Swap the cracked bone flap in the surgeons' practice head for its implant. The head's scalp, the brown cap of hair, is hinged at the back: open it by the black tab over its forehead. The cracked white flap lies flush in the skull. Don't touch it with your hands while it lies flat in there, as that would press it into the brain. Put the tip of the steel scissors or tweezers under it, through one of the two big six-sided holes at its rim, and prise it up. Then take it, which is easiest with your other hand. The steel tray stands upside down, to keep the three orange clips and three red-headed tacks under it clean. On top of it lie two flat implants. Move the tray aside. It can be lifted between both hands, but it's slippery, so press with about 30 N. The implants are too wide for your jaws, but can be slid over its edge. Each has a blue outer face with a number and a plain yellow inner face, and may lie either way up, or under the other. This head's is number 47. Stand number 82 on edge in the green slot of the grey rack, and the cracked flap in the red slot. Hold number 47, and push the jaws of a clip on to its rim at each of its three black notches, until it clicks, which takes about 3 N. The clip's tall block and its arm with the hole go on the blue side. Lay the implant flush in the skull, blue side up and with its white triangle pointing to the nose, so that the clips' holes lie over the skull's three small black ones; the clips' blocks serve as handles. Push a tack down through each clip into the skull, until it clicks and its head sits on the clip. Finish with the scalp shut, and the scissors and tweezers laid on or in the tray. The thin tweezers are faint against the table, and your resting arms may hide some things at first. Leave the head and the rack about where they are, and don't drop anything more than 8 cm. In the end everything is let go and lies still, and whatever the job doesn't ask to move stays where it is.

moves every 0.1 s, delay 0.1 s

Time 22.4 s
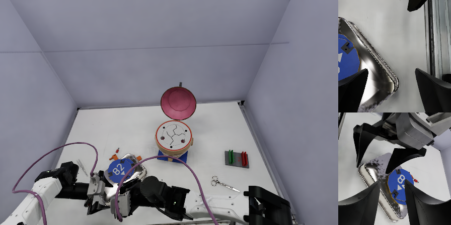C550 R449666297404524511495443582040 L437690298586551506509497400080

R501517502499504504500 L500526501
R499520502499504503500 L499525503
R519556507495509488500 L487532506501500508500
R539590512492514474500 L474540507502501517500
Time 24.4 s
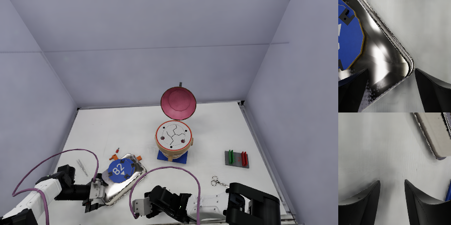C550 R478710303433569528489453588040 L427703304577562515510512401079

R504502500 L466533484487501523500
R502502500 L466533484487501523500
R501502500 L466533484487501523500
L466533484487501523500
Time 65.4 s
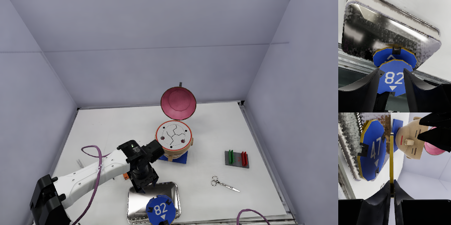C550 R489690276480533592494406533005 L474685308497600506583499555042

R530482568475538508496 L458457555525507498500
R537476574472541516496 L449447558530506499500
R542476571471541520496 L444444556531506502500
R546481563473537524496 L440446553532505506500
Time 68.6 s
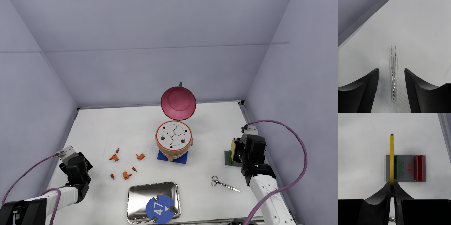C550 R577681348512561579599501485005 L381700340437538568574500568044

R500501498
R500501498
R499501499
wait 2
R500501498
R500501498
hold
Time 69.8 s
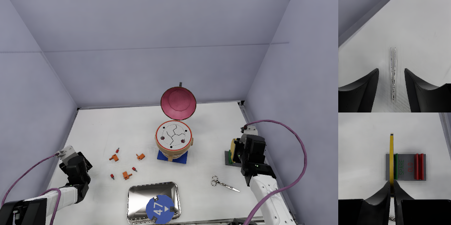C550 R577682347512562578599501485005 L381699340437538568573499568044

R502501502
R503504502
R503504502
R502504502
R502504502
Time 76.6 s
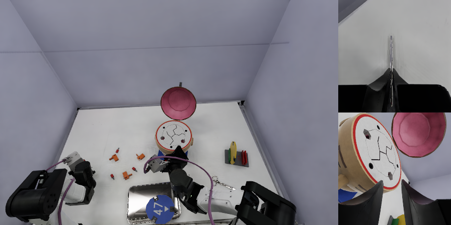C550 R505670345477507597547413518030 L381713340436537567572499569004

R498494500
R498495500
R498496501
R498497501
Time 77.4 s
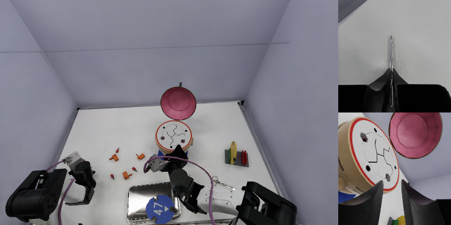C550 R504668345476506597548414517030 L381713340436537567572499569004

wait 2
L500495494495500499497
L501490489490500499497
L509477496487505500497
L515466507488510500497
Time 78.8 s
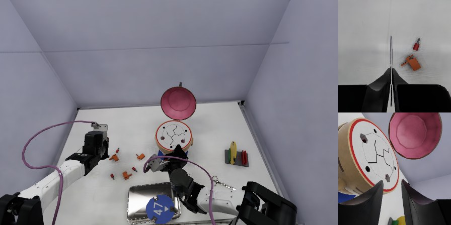C550 R504668345476505597548414517030 L416689355484568571598516507004

L581441503486544499497
L583445500487545498497
L586451496488545497497
L588456493488546496497
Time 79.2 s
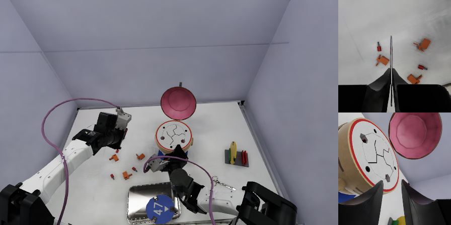C550 R504668345476505597548414517030 L442674357514580558592512462004

L583460490491543495497
L578461488493539493497
L559465491498529493497
L545465498502520492497
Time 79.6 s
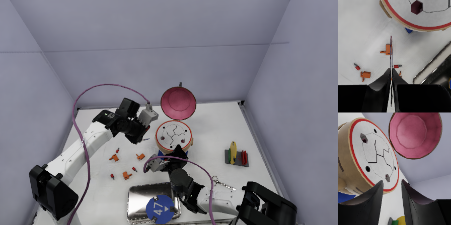C550 R504668345476506597548414517030 L468668355536586534567501426004

L525471502505511493497
L513474507507505494497
L507476510508501494497
L506475512508500494497
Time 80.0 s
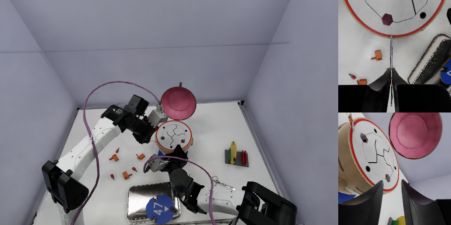C550 R504668345476506597548414517030 L475666352542587525557496418004

L507475513509500493497
L508474514509500493497
L507477514509499493497
L506480512508499494497
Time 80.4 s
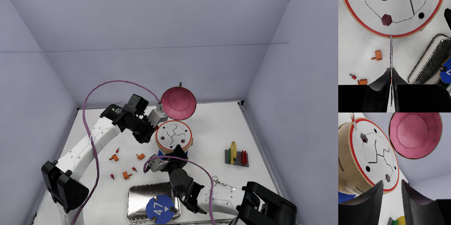C550 R504668345476506597548414517030 L475664353543586526556497418004

L503487509506499496497
L501490505504499497497
L500491502503499498497
L499492500
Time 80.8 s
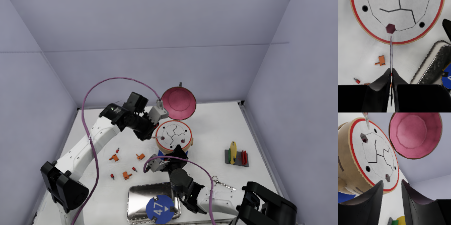C550 R504668345476506597548414517030 L477662355546584530556499417004

L499494499
L499496499
hold
L499503499
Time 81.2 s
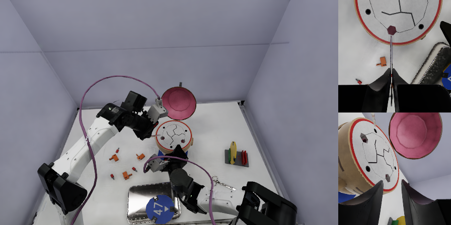C550 R504668345476506597548414517030 L477659355547582532556500417004

L499503499
L499503499
L499503499
L499503499
L499503499
L499503499
L499503499
L499503500
L501510502498500502497
L503517504497500503497
L505523507496500504497
L506529509495500505497
L507531511496500505497
L506527510497500504497
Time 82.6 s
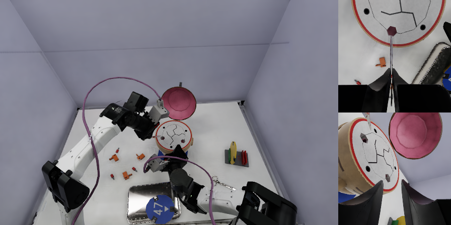C550 R504668345476506597548414517030 L478663356545584530557499418004

L505520508
L505516507
L504518506
L503523504
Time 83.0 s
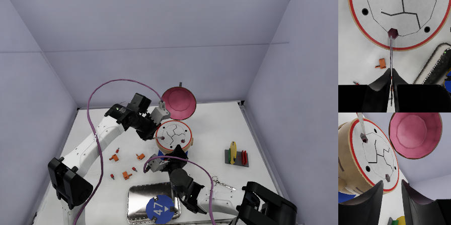C550 R504668345476506597548414517030 L479666358545585529557498418004

L502523502498500503497
L501517501
L503514503499500502497
L506515505500500501497
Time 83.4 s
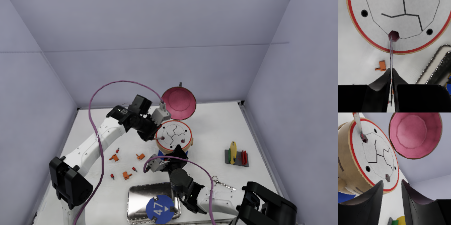C550 R504668345476506597548414517030 L479669358545585529557498418004

L509516506
L510518506
L508519504
L507519504
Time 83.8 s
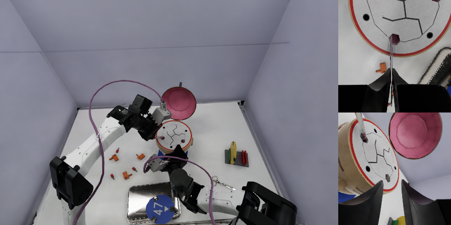C550 R504668345476506597548414517030 L480669359546584530557499418004

L508511508503500496497
L510503512508500490497
L508498509509500487497
L505489505509500487497
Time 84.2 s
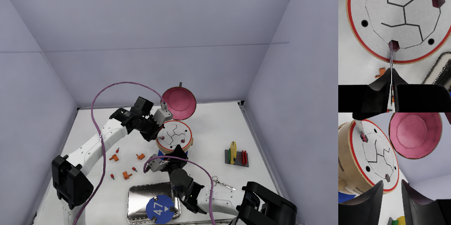C550 R504668345476506597548414517030 L482672361549581532556499417004

L504483504507500488497
L505480506507500489497
L506479507506500490497
L507480506505500492497
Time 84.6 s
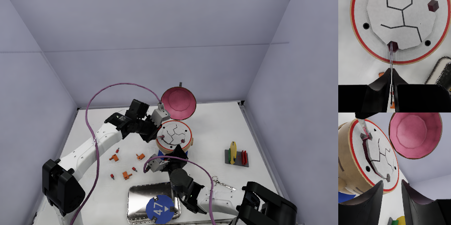C550 R504668345476506597548414517030 L482669360554576536557499418004

L507479506505501493497
L507479506505501493497
L506480506505501494497
L506480507505501494497
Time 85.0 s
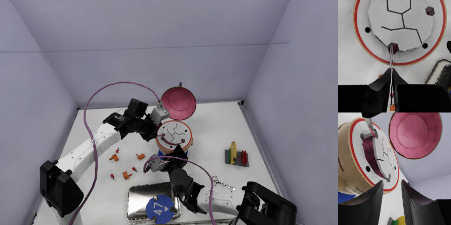C550 R504668345476506597548414517030 L483667361557573538557498418004

L505481507505500495497
L505481507505500495497
L505481507505501495497
L505481507505501495497
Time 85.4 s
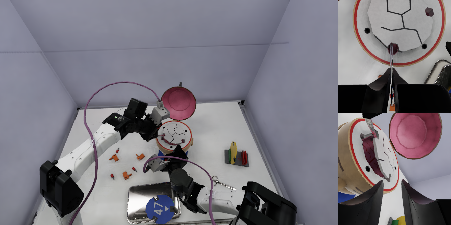C550 R504668345476506597548414517030 L483667361557573538557498418004

L505483506505501495497
L503488504504500497497
L501494502
hold
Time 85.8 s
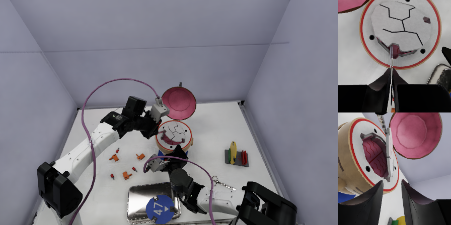C550 R504668345476506597548414517030 L485662362560569541556499417004

L500503500
L499503500
L499503500
L499503500
L499503500
L499503500
L499503500
L499503500
L500503500
R497501510500498501500 L500503500
R494501521500497501500 L499503500
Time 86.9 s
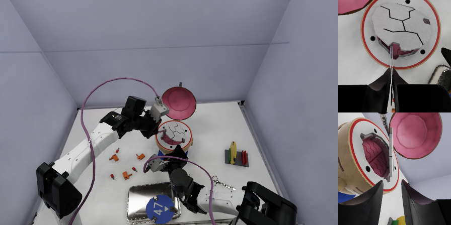C550 R504668345476506597548414517030 L485662362561568541557500418004

R493502528 L499503500
R493506532 L499503500
R492509527 L499503500
R491508524500498499500 L499503500
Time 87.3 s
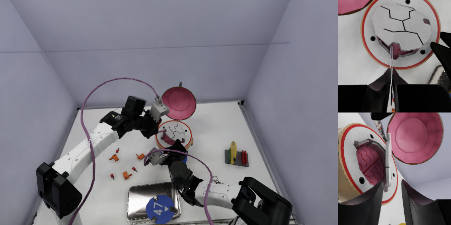C550 R503668352475505597549414517030 L485662362561568541557500418004

R492504522500499500500 L500503500
R493502522 L500503499
R496502516 L500503499
R497504510 L500503499
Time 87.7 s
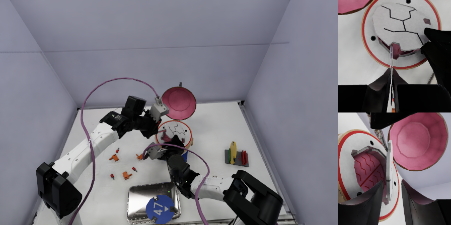C550 R501668359475505597548414517030 L485662363560568541557500418004

R498506504500500500488 L500503499
R498506503499500500488 L500502499
R498506503500500500491 L500503499
R498506503 L500502499
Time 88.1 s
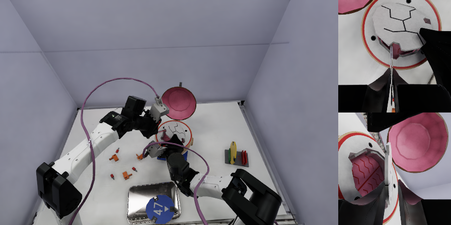C550 R501668360475505597549414517019 L485662363560568541557500418004

R499505502 L500502499
R499502502 L500502499
R500498501500500501482 L500502500
R501497501500501501482 L500502500
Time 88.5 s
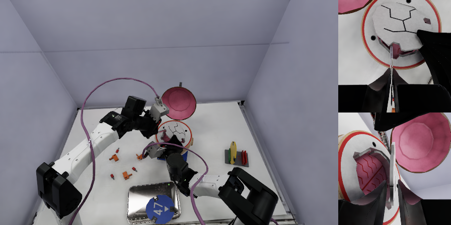C550 R501670360475506597548414518015 L484662362560568541557500418004

R501498501500501500489 L501502500
hold
hold
hold
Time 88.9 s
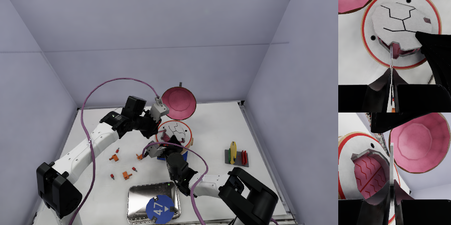C550 R501669360475505597548414517005 L484662362560569541557500418004

hold
hold
hold
hold
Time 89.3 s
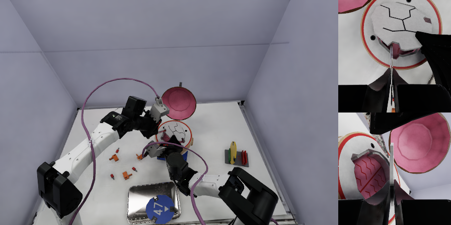C550 R501669360475506597548414518005 L485662363560569541557499418004

R501494495497499498496
R501487491495499496496
R518479494490501500496
R535472499487503504496
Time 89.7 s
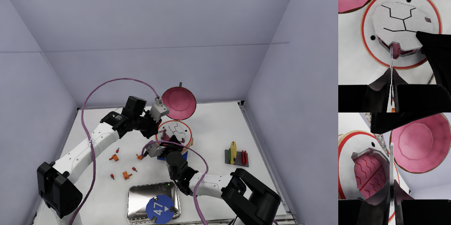C550 R501668360475509596546413520005 L485662363560569541557499418004

R562472504485508511496 L493492493500502499497
R581480506482511514496 L486484486499503499497
R589495502479513517496 L488476472502509494497
R587505497476513519496 L490467460506514489497
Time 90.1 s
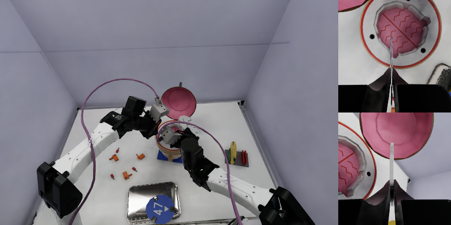C550 R517657363482515597555420523005 L484663362560569540557499418004

R583511491475514523496 L496475444510520485497
R580513486475515527496 L505484439513523482497
R578513477476518532496 L508506441513523482497
R575511471478520536496 L509522447512522484497
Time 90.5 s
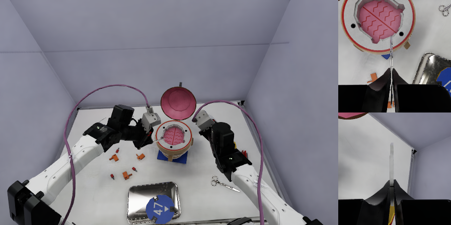C550 R552655365500534594577440522005 L480659346571562534546496411004

R571511465483523541496 L509533449512521485497
R567511462488525544496 L507537450513521485497
R558527468494524539496 L501539448513520485497
R551540476498521534496 L497539446513519485497
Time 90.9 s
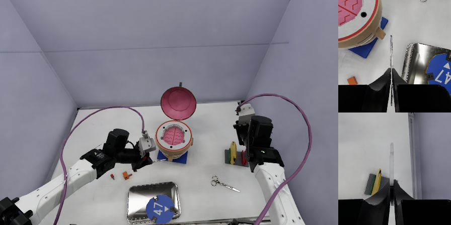C550 R583656356514550585596473500005 L479675328581554523531494405004

R530548485499514524496 L496536452512516487497
R517557490498508518496 L496534458511513489497
R503553496497503512496 L500523473510510491497
R498545498498500507496 L502517483508508492497
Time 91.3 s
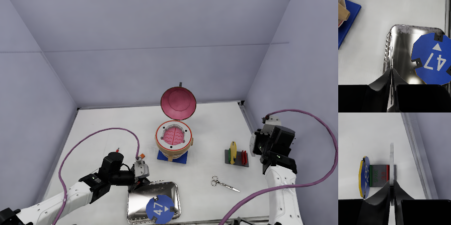C550 R596669349518558579598496481005 L476692313586548515520495402004

R497528501501499504496 L504510491508506493497
R499515502 L504511494507506494497
R499507504 L501520492503505497497
R499505504 L499524491501504499497
